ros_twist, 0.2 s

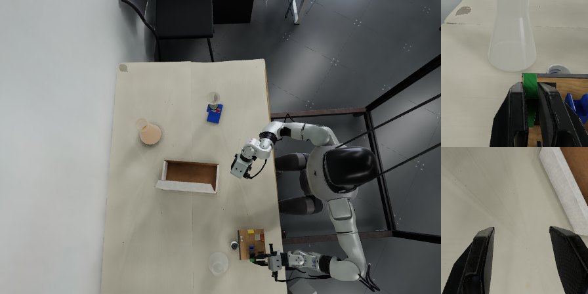R 331 -57 114, 33 42 -85, 82 -58 3, 41. L 299 299 92, 95 -4 -31, -4 -100 1, 10. Camera 417 89 1143, -2 -25 -97, -100 10 0

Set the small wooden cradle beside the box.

right_twist: {linear: {x: -0.053, y: 0.030, z: 0.013}, angular: {x: -0.23, y: 0.20, z: 0.36}}
right_gripper: {position: 0.042}
left_twist: {linear: {x: 0.032, y: -0.136, z: -0.002}, angular: {x: 0.01, y: 0.01, z: -0.29}}
left_gripper: {position: 0.000}
